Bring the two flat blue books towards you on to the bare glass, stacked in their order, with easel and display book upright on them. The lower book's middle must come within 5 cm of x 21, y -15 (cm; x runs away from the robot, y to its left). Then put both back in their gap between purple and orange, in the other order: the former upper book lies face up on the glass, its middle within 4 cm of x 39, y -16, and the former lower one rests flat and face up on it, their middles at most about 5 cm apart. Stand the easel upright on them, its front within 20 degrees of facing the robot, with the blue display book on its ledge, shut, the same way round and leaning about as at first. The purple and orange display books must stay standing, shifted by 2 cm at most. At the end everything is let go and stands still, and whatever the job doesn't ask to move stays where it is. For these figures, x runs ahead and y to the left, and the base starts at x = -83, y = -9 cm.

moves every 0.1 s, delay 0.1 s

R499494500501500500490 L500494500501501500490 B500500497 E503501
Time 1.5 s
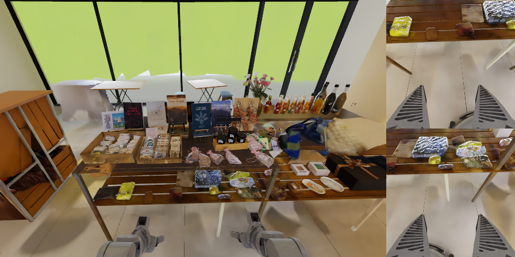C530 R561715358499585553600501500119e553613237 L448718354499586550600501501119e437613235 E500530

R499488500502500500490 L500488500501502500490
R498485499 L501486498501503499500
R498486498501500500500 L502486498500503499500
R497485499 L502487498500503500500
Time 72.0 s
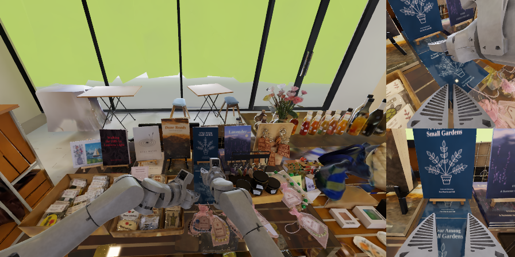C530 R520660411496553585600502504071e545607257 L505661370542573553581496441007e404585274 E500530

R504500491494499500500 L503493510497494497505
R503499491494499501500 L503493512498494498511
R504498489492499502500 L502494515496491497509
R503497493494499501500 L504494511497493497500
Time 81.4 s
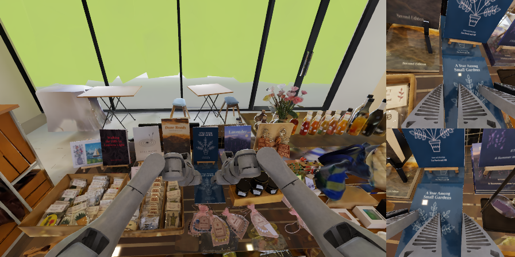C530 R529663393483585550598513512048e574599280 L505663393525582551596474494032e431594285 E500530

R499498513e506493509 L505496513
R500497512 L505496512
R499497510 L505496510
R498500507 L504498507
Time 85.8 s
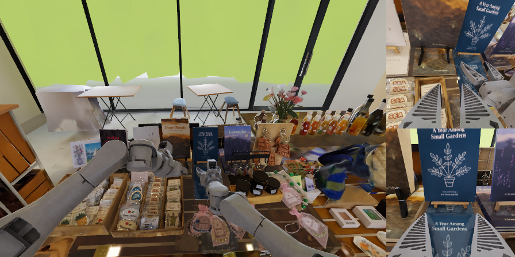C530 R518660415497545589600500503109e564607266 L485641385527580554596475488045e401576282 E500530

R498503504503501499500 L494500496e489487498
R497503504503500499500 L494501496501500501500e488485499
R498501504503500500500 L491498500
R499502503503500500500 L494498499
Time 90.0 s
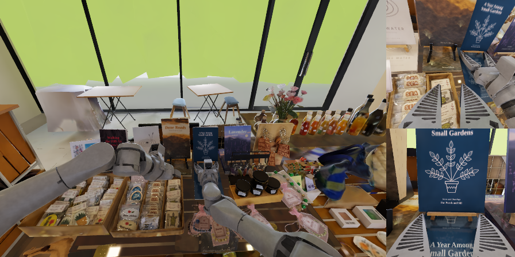C530 R517662428500532595600497501117e551602275 L478641381527579555596476487045e391562280 E500530

R502499502500500501480
R502499502500500501484
R502499502500500501490
hold
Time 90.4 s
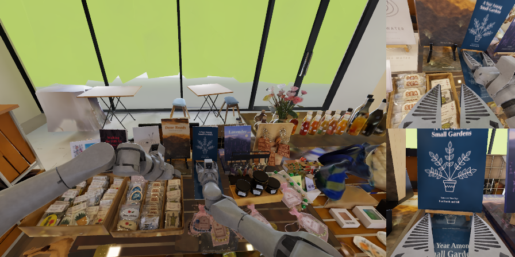C530 R517663428500532595600498501092e551602275 L478641381527579555596476487045e391562280 E500530

hold
hold
hold
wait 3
R500498500
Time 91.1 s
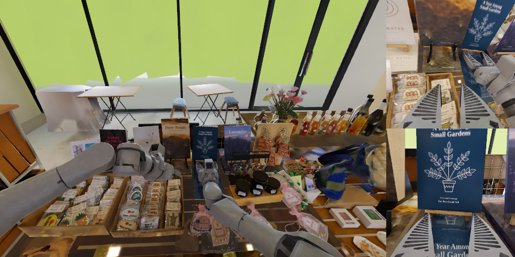C530 R517662429500532595600498501093e551602275 L478641381527579555596476487045e391562280 E500530

R500497500
R500497499
R501498498501500499500
R501498498
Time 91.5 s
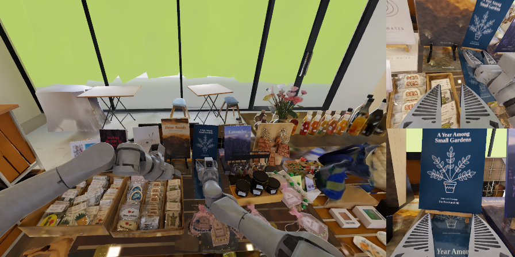C530 R517660429499531595600499501093e552602275 L478641381527579555596476487045e391562280 E500530

R500498498501500499500
R499500497
R499502497
R499503497
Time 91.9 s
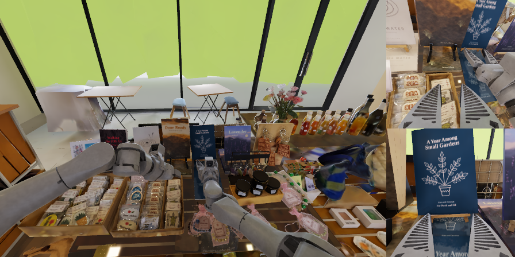C530 R517658429500530595600498501093e552602275 L478641381527579555596476487045e391562280 E500530

R499503498
R499503498
R499503498
R499503498
R499502498
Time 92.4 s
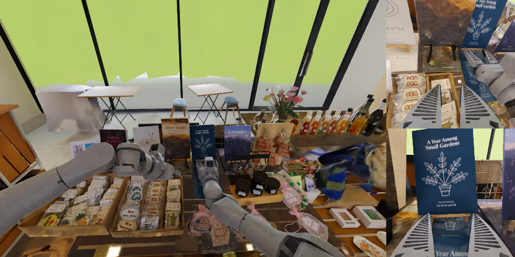C530 R517658429500530595600498501093e552602274 L478641381527579555596476487045e391562280 E500530

hold
hold
hold
hold
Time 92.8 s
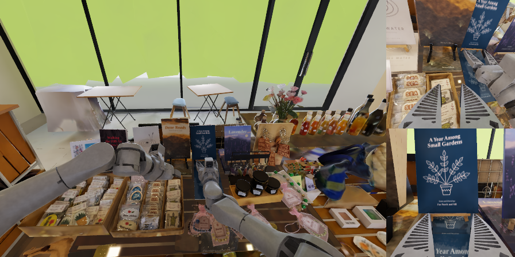C530 R517659429500530595600498501093e552602274 L478641381527579555596476487045e391562280 E500530

R500502500
R500505500
R500506500
R499503502
R499502502499500501500
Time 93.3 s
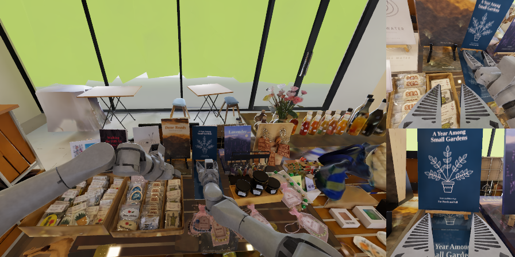C530 R518662428500531595600497501093e551602274 L478641381527579555596476487045e391562280 E500530

R499502502498500501500
R500501502499500501527
R501499502500501500527
R502498502500501500514
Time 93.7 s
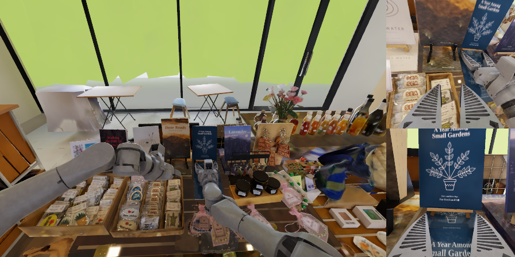C530 R517663428499532595600498501112e551602275 L478641381527579555596476487045e391562280 E500530

R501497502
R501498502
R502498502
R502499502
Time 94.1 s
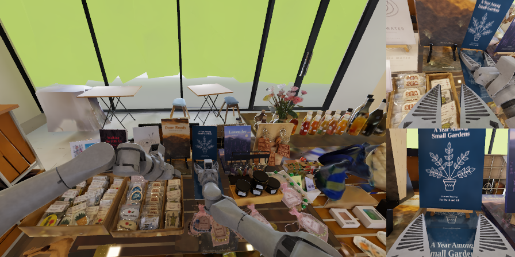C530 R517662428500532595600497501119e551602275 L478641381527579555596476487045e391562280 E500530

R501501500
R501502498
R501501496
R500501494
R500501494
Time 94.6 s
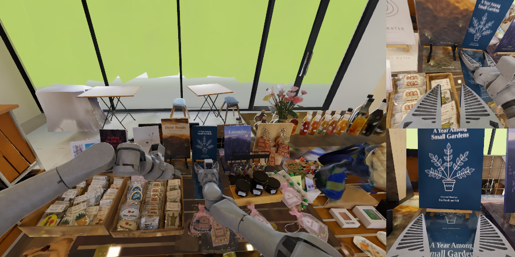C530 R517662428500532595600498501119e551602274 L478641381527579555596476487045e391562280 E500530

R500502494
R500502494
R500503494
R500503495
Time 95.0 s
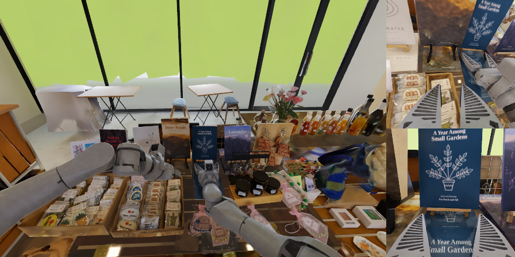C530 R517662426500532595600498501119e552603273 L478641381527579555596476487045e391562280 E500530

R499502496
R498501496500501500500
R497501496500502500500
R495501496499502500500
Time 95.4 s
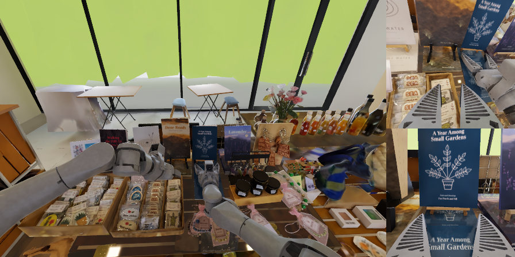C530 R517662425501532595600498499119e552603272 L478641381527579555596476487045e391562280 E500530

R496502497
R496501497500501500500
R496500497
R496500497500502500500
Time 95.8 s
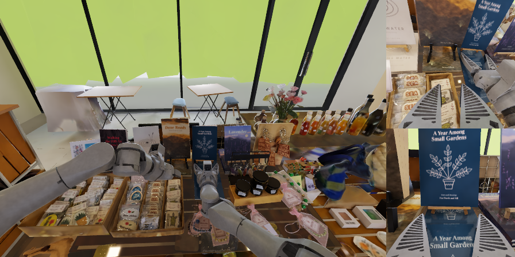C530 R517662425504532595600498497119e551603272 L478641381527579555596476487045e391562280 E500530

R496501496
R495501497500501500500
R497501498
R497500498
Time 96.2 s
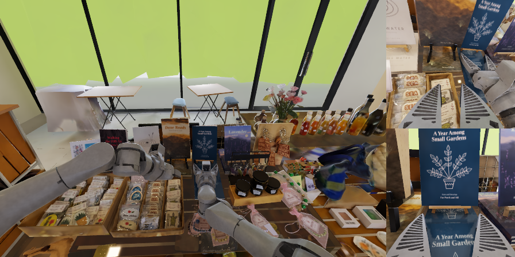C530 R516662424506533594600498494119e549603272 L478641381527579555596476487045e391562280 E500530

R498499499
R498500499
hold
hold
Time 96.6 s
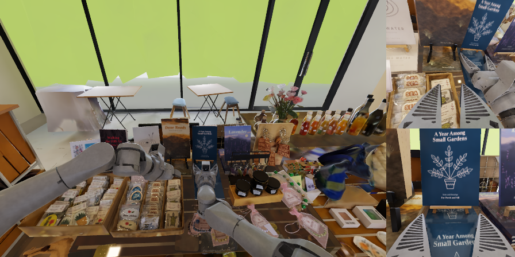C530 R516662424506532594600498495119e549603272 L478641381527579555596476487045e391562280 E500530

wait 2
R500500503
R500500506500499500500
R500498509
R501498507
R501498507
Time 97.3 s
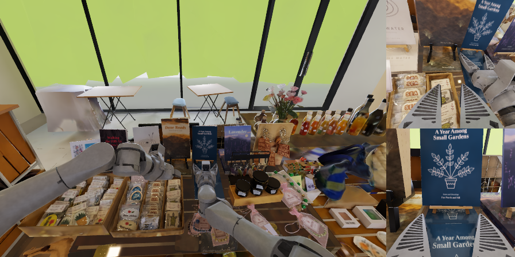C530 R516662425505532594600497496119e548602273 L478641381527579555596476487045e391562280 E500530

R501498507
R501498507
R501498507
R501498507
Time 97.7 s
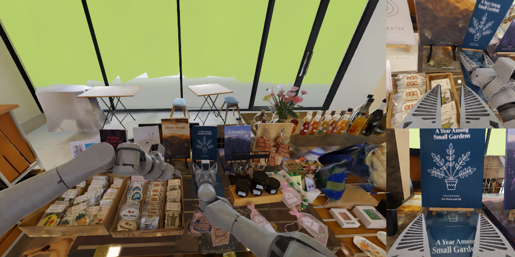C530 R515662427505532595600497496119e547601275 L478641381527579555596476487045e391562280 E500530

R502498505
R502498505
R502499505
R503498506
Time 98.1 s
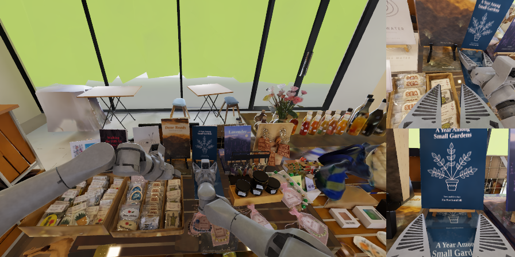C530 R515662428504532595600497496119e546600276 L478641381527579555596476487045e391562280 E500530

R503498506
R503498506
R502498505
R502498504
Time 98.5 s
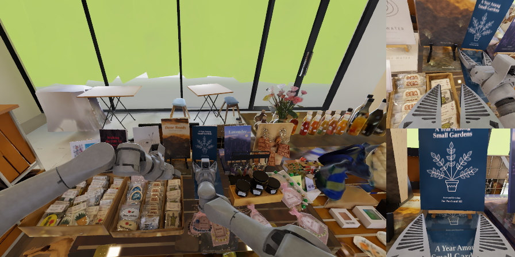C530 R515662429504532595600497496119e545599277 L478641381527579555596476487045e391562280 E500530

R502499505
R503499505
R503498505
R502498506
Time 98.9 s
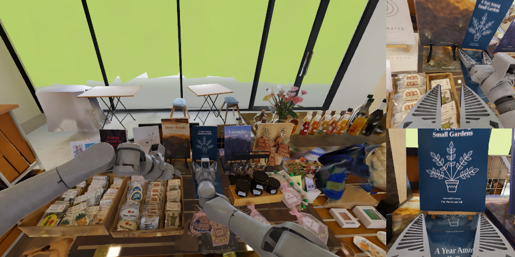C530 R515663430504532595600497496119e544598278 L478641381527579555596476487045e391562280 E500530

R502498506
R502498504
R502498503
R502498502
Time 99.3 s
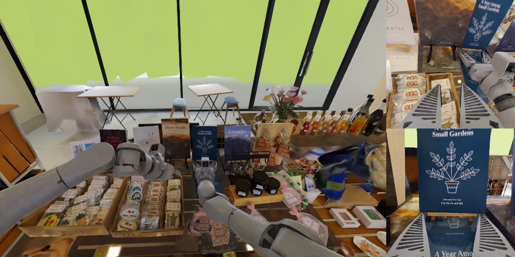C530 R515662431504532595600497496119e543597279 L478641381527579555596476487045e391562280 E500530

R502498502
R502499502
R502500501
hold
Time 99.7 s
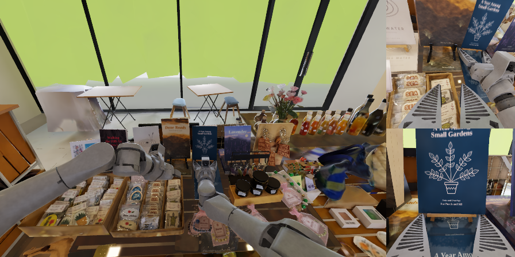C530 R515662432505532595600498496119e543597280 L478641381527579555596476487045e391562280 E500530

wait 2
R500500502
R500500503
R500500503
hold
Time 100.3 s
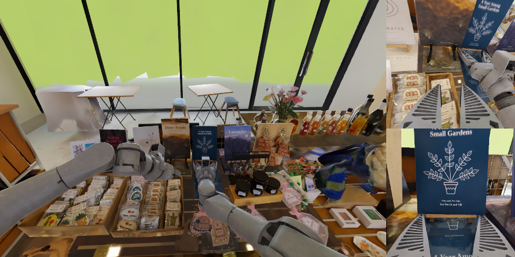C530 R516662432505532594600498496119e542597280 L478641381527579555596476487045e391562280 E500530

Re503502499
Re504502498
hold
hold
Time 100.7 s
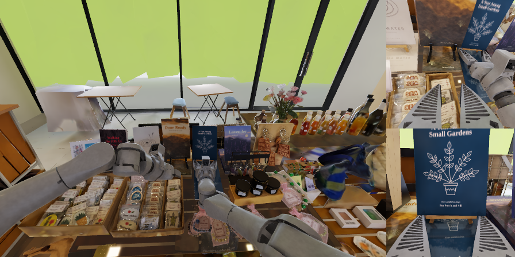C530 R516662433505532594600498495119e542596281 L478641381527579555596476487045e391562280 E500530

R500500499500499500493
R500500499500499500493
R499502498
R498503498
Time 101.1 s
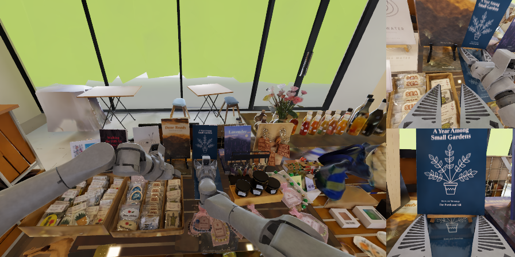C530 R516661433504532595600498496112e543597281 L478641381527579555596476487045e391562280 E500530

R499502499
hold
R500500500500500500493
R500500500500500500493
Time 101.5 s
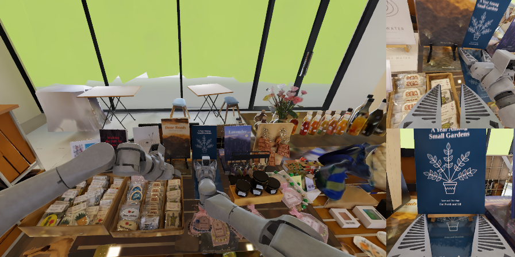C530 R516662433504532595600498496110e543597281 L478641381527579555596476487045e391562280 E500530

hold
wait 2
R500500500500500500486
R500500500500500500486
R500500500500500500490
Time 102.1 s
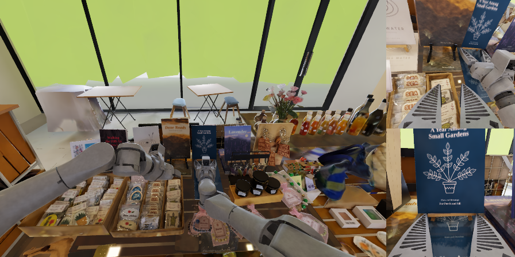C530 R516662433504532595600498496105e543597281 L478641381527579555596476487045e391562280 E500530

R500500500500500500490
R500500500500500500490
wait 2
R500499500
R500497500
R500495500
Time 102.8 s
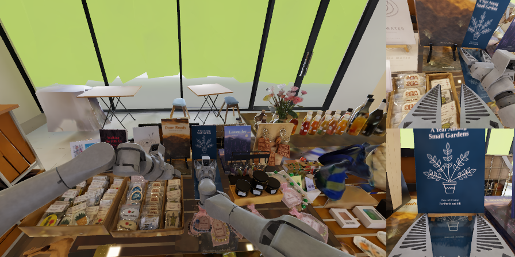C530 R516662433504532595600498496105e543597281 L478641381527579555596476487045e391562280 E500530

R500494500502500500490
R500494500e498502496
R500494500502500500490
R499497500
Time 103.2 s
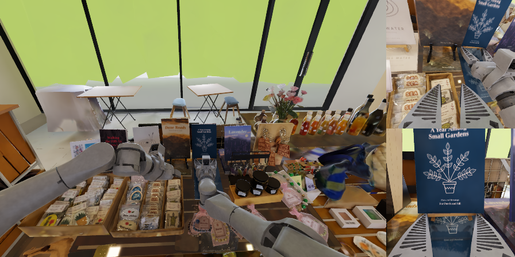C530 R516660433504531595600498496105e544598280 L478641381527579555596476487045e391562280 E500530

R500498501
R501496501
R501497501
R502498502
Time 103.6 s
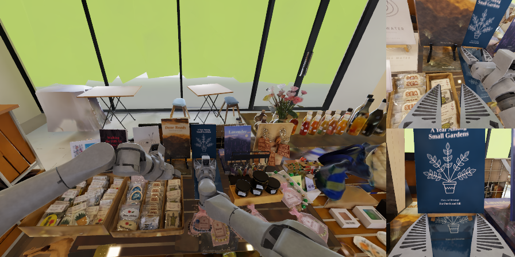C530 R515660432504531595600498497105e544598279 L478641381527579555596476487045e391562280 E500530

R502498502
R501496502
R500497502
R501498501
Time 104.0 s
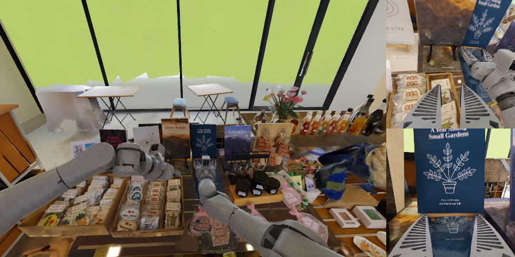C530 R516660432504530595600498496105e544598279 L478641381527579555596476487045e391562280 E500530

hold
hold
hold
hold
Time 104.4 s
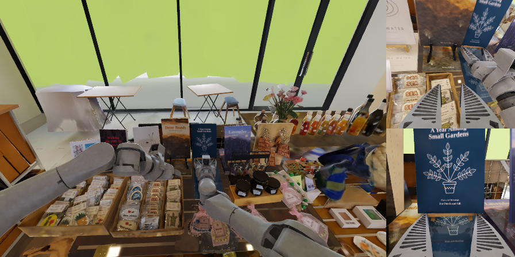C530 R516659433504530595600498496105e544598279 L478641381527579555596476487045e391562280 E500530

R500501498
R500501497
R501501493500499499490
R501501490
R501503486
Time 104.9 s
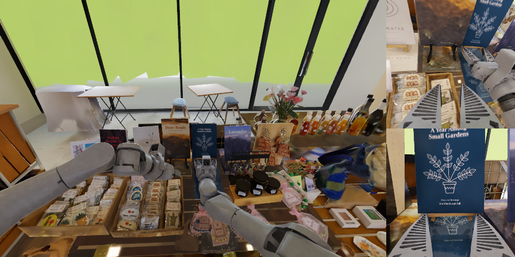C530 R516658432504530595600498497105e546599278 L478641381527579555596476487045e391562280 E500530

R499503484500499500490
R498503489
R498504488
R498502485500498500490
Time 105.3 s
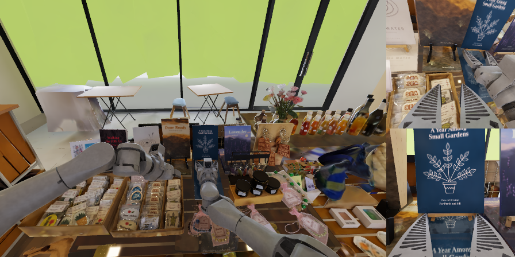C530 R517658427504529596600498497105e550603273 L478641381527579555596476487045e391562280 E500530

R497503485
R499504485
R498503484
R498503483500498499490
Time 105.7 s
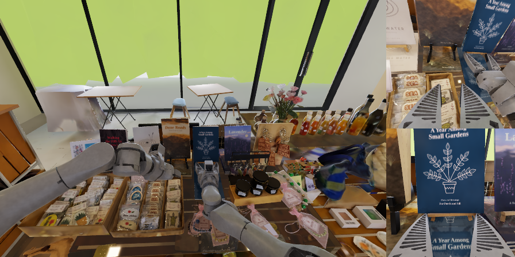C530 R518658422502529596600499498105e554605269 L478641381527579555596476487045e391562280 E500530

R498503482
R499503482
R498503482500498500490
R497503487
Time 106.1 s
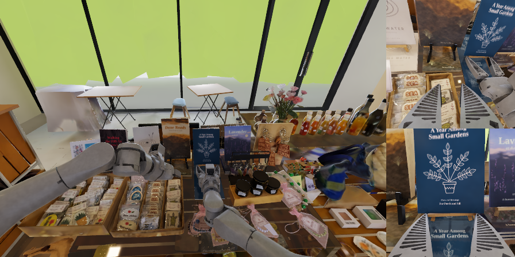C530 R518658417501529596600498499105e558607264 L478641381527579555596476487045e391562280 E500530

R498504487
R497502485
R497503482499498500490
R497503486
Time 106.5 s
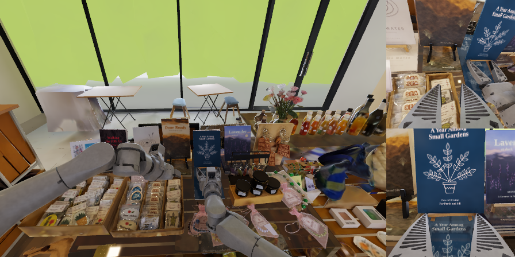C530 R518658412500528596600498500105e562608260 L478641381527579555596476487045e391562280 E500530

R498504486
R498503484500498500490
R497503482
R497503487e502502488
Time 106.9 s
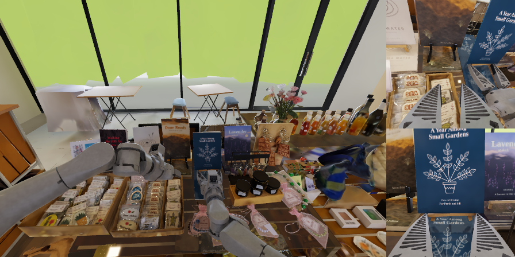C530 R519658407499528596600498502105e565609256 L478641381527579555596476487045e391562280 E500530

R497502487e501502488
R499502485
R500502484499499500490
R501502484
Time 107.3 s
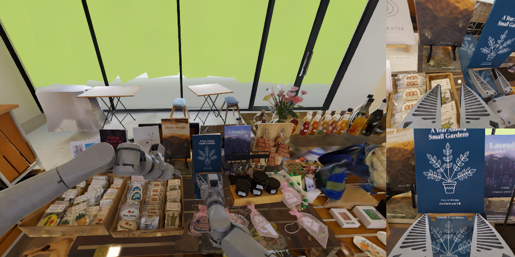C530 R518659402497528596600498503105e567610251 L478641381527579555596476487045e391562280 E500530

R501502484500498500490
R500502486
R500501485
R499500484
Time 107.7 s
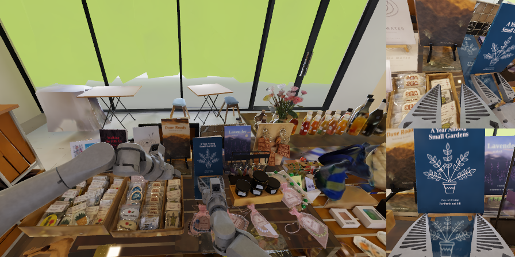C530 R519659397496529596600498505105e570610247 L478641381527579555596476487045e391562280 E500530

R498501489
R497502490
R497502489500498500490
R497504490
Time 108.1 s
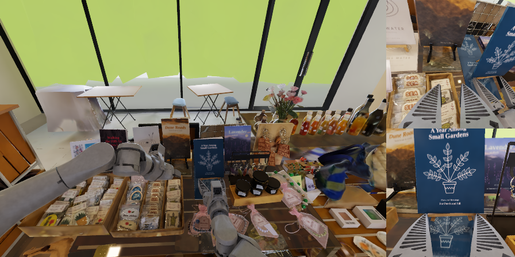C530 R520659392496528596600498505105e572610244 L478641381527579555596476487045e391562280 E500530

R497504492e498501492
R495504495e495501494
R498506497
R499505499
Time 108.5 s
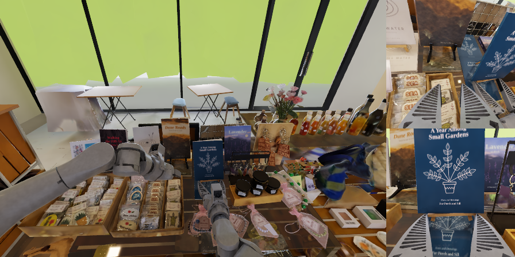C530 R519660391495528596600498506105e572610242 L478641381527579555596476487045e391562280 E500530

R499503499
R498502499
R498501499
R498501499500500500516
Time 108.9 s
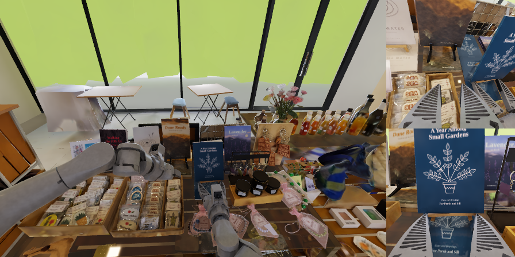C530 R520661391495529596600498506105e572610242 L478641381527579555596476487045e391562280 E500530

R498501499500500500516
R498501499500500500512
hold
R499501499
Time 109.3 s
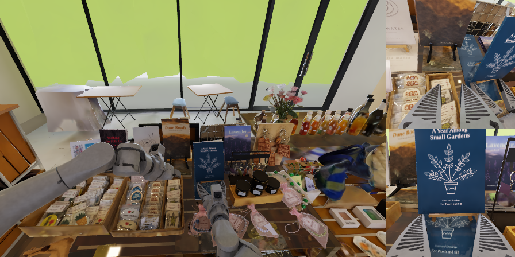C530 R520661391495528596600498506119e571610242 L478641381527579555596476487045e391562280 E500530

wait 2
R500502499
R500503498
R500503492
R499502487
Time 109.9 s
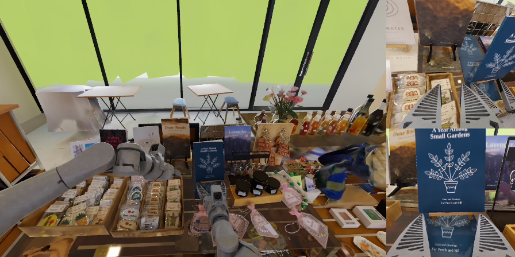C530 R520662390495528596600497506119e572610241 L478641381527579555596476487045e391562280 E500530

R499501485
R500499485498500501491
R500499485496500501491
R500500485495500500500
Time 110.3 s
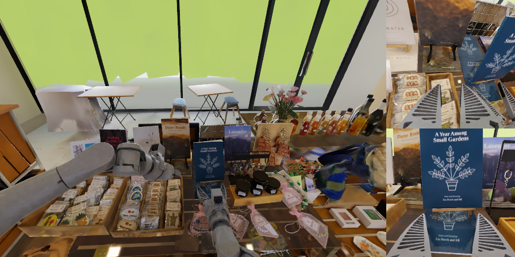C530 R519661385495529595600498506112e573610238 L478641381527579555596476487045e391562280 E500530

R502499485495501500491
R503499485495501500491
R503499485495501500500
R503500486496501500491e497499485
